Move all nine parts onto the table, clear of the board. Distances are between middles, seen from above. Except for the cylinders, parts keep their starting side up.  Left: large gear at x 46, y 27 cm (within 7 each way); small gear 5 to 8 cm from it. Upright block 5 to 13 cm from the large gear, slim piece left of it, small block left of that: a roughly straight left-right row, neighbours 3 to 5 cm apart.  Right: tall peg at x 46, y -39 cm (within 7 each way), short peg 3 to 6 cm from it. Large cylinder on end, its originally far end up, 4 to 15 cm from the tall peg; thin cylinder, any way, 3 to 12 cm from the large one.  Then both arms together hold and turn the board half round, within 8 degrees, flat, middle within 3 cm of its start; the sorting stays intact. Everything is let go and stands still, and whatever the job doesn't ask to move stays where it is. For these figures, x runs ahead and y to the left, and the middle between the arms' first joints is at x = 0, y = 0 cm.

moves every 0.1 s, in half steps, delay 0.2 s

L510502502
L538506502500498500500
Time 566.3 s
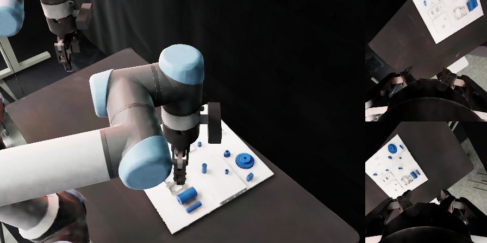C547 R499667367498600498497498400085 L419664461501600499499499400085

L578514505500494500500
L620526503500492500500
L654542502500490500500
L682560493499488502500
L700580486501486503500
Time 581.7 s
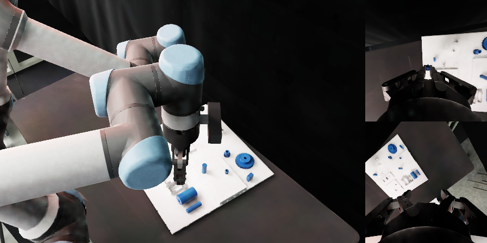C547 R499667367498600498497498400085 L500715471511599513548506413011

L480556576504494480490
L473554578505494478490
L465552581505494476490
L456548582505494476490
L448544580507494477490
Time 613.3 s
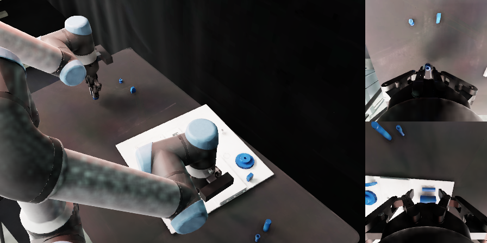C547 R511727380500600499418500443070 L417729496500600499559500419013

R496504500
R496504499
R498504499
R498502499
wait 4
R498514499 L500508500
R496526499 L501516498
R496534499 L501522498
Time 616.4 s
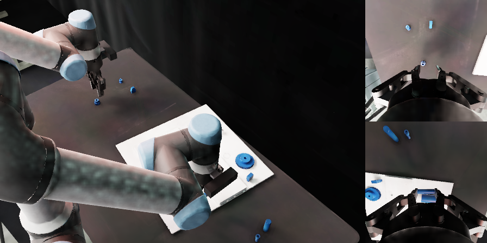C547 R516722381500600499424500435047 L423721492499600499559499419050

L502496501
L502496501
L502496501
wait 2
R510498502500498500490
R533498505500490500490
R568498508500480500490
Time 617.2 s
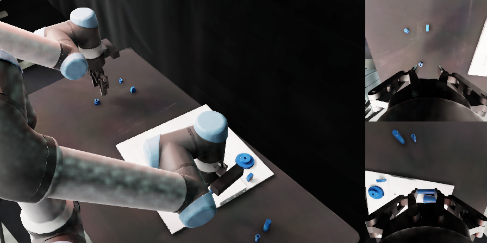C547 R517720380500600499426500433047 L425719492500600499559499419055

R602502509500468500490
R628506509500462500490
R644514506499456502490
R654522502499452502490
R657530496499450502490
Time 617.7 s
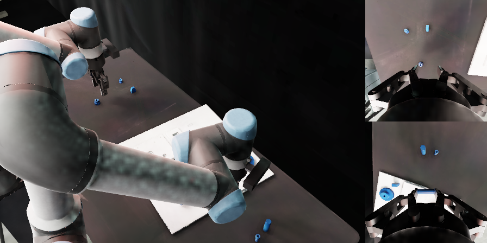C547 R537720382501600500441500419047 L425719492500600499559499419055

R651536490500452500490
R634540487500458500490
R614540485499464502490
R587534488499472502490
R556524490499482502490
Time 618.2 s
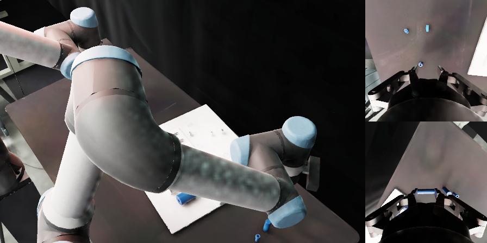C547 R573728381501600500477500403047 L425719492500600499559499419055

R524514494500492500490
R505506498
hold
hold
hold
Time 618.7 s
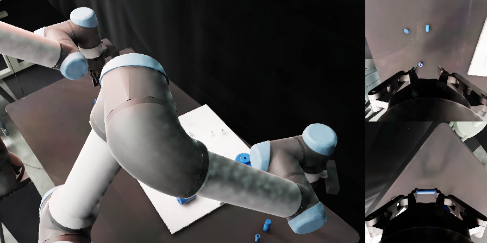C547 R580731380500600500485500401047 L425719492500600499559499419055

L510498502
L540494503
L583490503
L630490499
L668490490
L702492476
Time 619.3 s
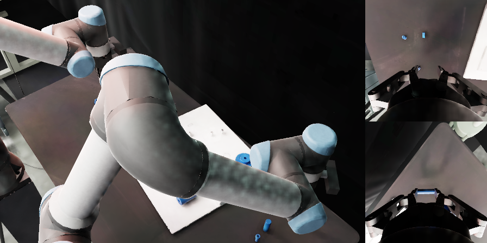C547 R580731379500600500485500401047 L438717492501600499559499419055

L725496455
L741504431
L745512405
L744522381
L734532357
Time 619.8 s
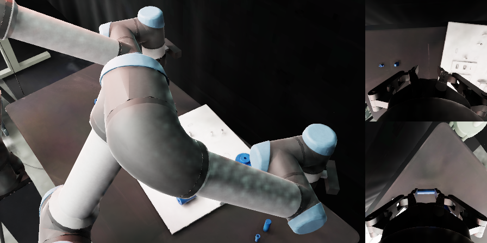C547 R580731379500600500485500401047 L483715483501600499559499419055

L714540343
L691542331
L661546332
L631546341
L600544365
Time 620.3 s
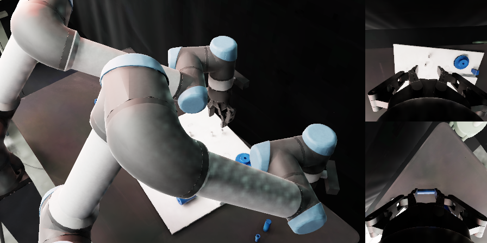C547 R580731379500600500485500401047 L538721446501600499559499419055

L571538395
L540528434
L515518469
L500512494
L498512499
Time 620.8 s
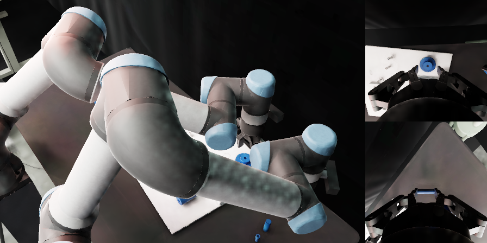C547 R580731379500600500485500401047 L553727425501600499559499419055

L498512499
L497512501
L497512501
L497508501
L500506500
hold
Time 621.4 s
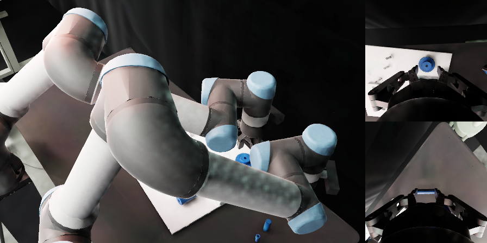C547 R580731379500600500485500401047 L553728424500600499559499419055

hold
hold
hold
R500512500 L499512502
R500524500 L499522504
R500532500 L499532504
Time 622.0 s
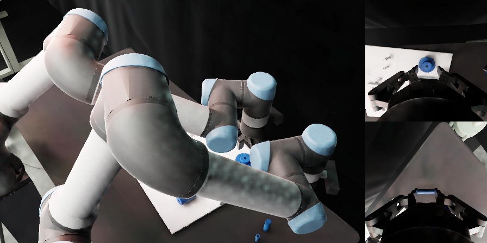C547 R580731379500600500485500401047 L553728424500600499559499419055

R500526500 L500526504
R500518500 L500520504
R500512500 L499512504
R500508500 L499506504
R500506500 L499504504
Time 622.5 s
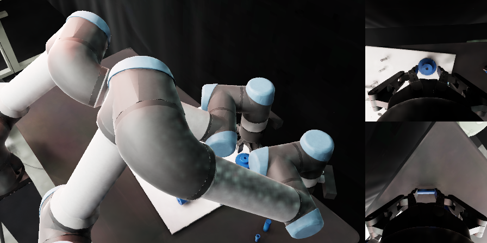C547 R580736379500600500485500401047 L553733424500600499559499419055

R500502500500500500521 L500502504500500500460
R500500500500500500521 L500502504500500500460
R500498500500500500521 L499500502500500500460
R500498500500500500516 L500496500500500500460
R500488500 L500488500500500500469
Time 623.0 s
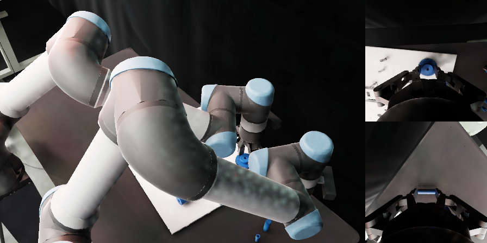C547 R580737379500600500485500401059 L553734425500600499559499419035

R500480500 L500480500500500500469
R500450500 L502448501500500500469
R502424501 L502420501
R469414507498488510476 L475408520
R435424512495478522476 L446418537
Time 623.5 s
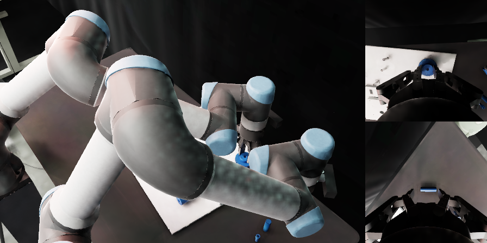C547 R580731379500600499485499401068 L552728425499600499559500419031

R444454512497480518477 L452446533
R480476507500492506492 L481470514
R504492501 L502488501
R504494501 L502490501
R502494501 L502490501
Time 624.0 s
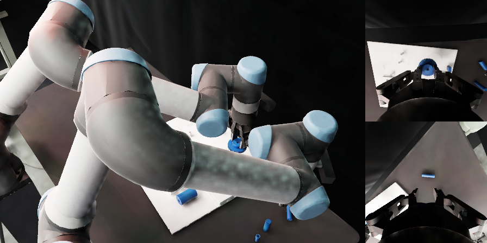C547 R571722381490599497495497400044 L545719430499600499559500419031

R501494503 L502490501
R502496501 L501492498
L500494500
L500494500
L500498500
hold
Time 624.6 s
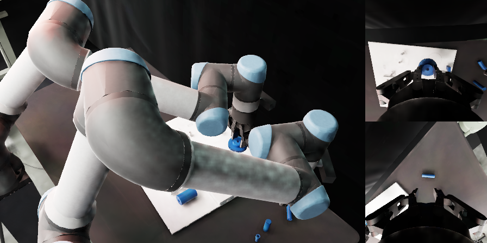C547 R572722381490599497495497400044 L545718430500600499559500419031

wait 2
L493500512
L472500549
L440502601
L400506652
L361510683
L320514699
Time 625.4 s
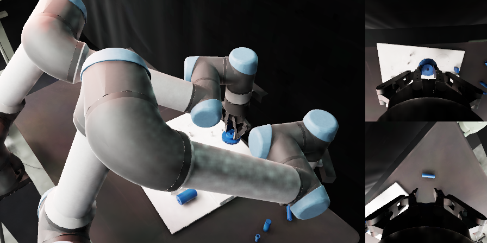C547 R572721381490599497495497400044 L536718445500600499559500419031

L287518697
L260520683
L243524657
L237526627
L245526593
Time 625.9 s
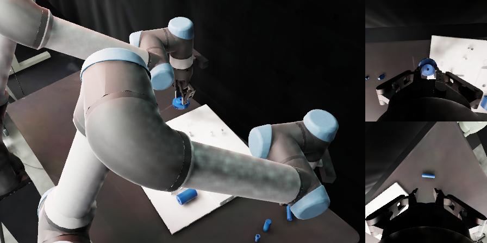C547 R572721381490599497495497400044 L494722484500600499559499419031

L265526563
L300524536
L348522518
L405514507
L458508502
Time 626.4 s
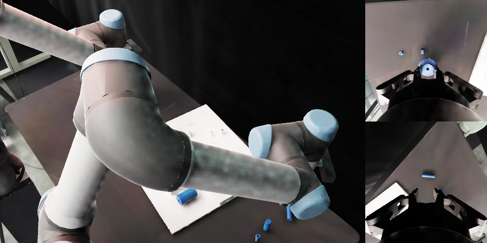C547 R572721381490600497495497400044 L441727502500600499559499419031

L489504500
L498504499
L498504499
L498504499
L498504499
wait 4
R482504508498496506500
R436514524495482517500
R372524543491466533500
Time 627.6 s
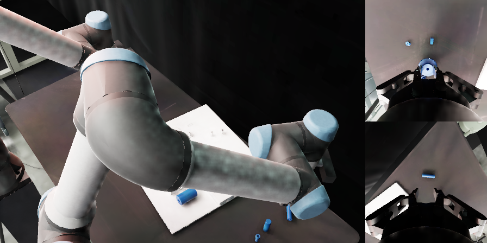C547 R571721381490599497495497400044 L433728502500600499559499419031

R316528551489450548500
R279522545488442558500
R273510529488440562500
R289498514488446558500
R329490502489456548500
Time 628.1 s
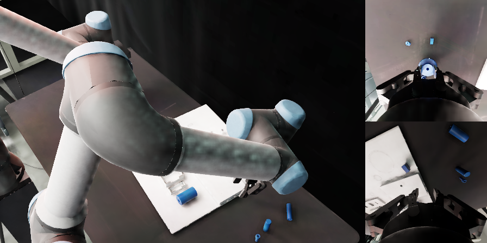C547 R532726391459589480533494406044 L432728502500600499559499419031

R387490496492472531500
R448496494496486516500
R484500496498496506500
R495502496
R495502496
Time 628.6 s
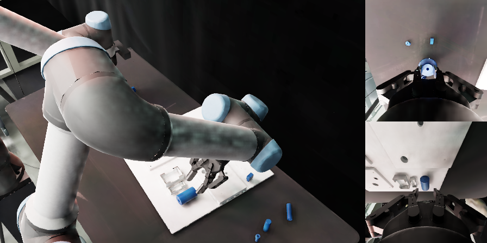C547 R509724391446577466553500415044 L432728502500600499559499419031

R497504497
R497504497
R497502497
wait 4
R491506494500496500500 L500504500
R481510488500494500500 L500508500
R477512487500492500500 L500510500
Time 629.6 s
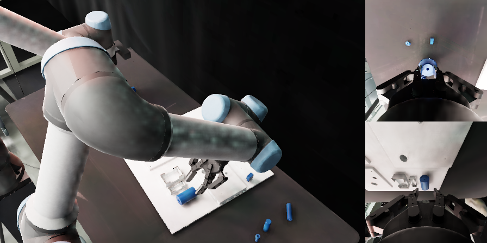C547 R508724390445576465553500415044 L432728502500600499559499419031

R488508493 L500512500
R496506499 L500516500
R502516501 L500516500
R502526501 L500514500
R502534501 L500512500
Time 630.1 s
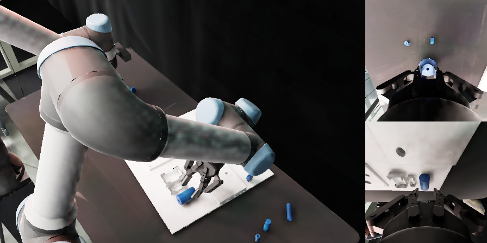C547 R505727389447576463556500417044 L432732502500600499559499419031

R500532500 L500514500
R500534500 L500514500
R500524500 L500512500
R500516500 L500512500
R500506500 L500508500
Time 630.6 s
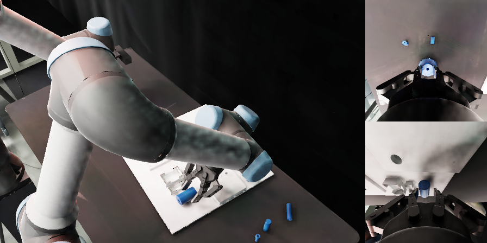C547 R505733389447576463556500417044 L432734502500600499559499419031

R502504501 L500506500
R502502501500500500460 L500500500500500500519
R502502501500500500460 L500500500500500500519
R502500501501500498460 L500498500500500500519
R500498500501500498470 L500498500501500498514
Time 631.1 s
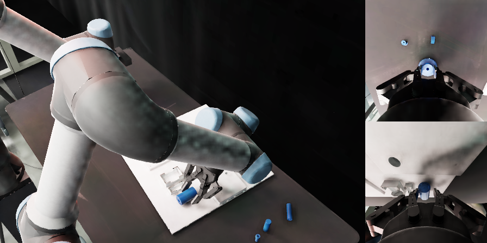C547 R505734389447576463556500417037 L432736502500600499559499419033

R501490503500500500469 L500488500
R501482503500500500469 L500480500
R501452503 L502448501
R501428503 L502426501
R516432498510500485490 L516428493500498500481
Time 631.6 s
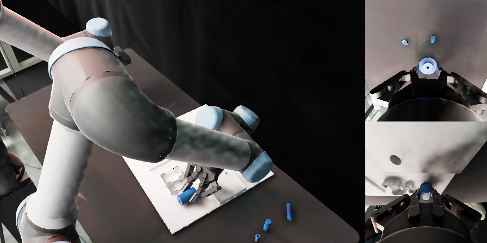C547 R505732389447576463556500417031 L432734502500600499559499419050

R533456494519498473490 L528450483500494500481
R543472489528498464490 L538466476500492500482
R546472488528498464490 L538466476501494498500
R544470488528498464490 L538466476501494498500
R544470488528496464490 L538466476501494498500
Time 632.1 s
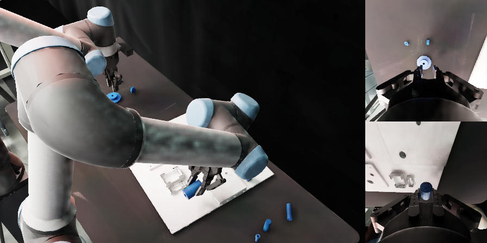C547 R510722387460587472557500418031 L436723499499600499562499421031

R541470489529496464490 L538466474501492498500
R541470489529498464490 L538466474501494498500
R541470489529498464490 L538464474501494498500
R543470489528498464490 L538464474501494498500
R544470488528496464490 L538464474501492498500
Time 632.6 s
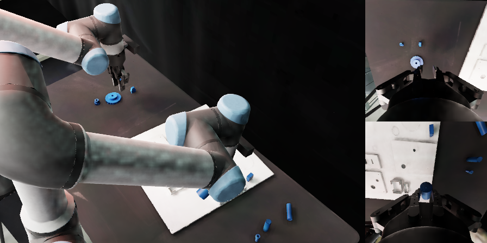C547 R520715384487599493560502420031 L443717493500600499566500425031

R544470488528498464490 L539466473501492498500
R527480492518498477490 L526474483
R512490498508500490490 L515484491
L504492500
L504492500
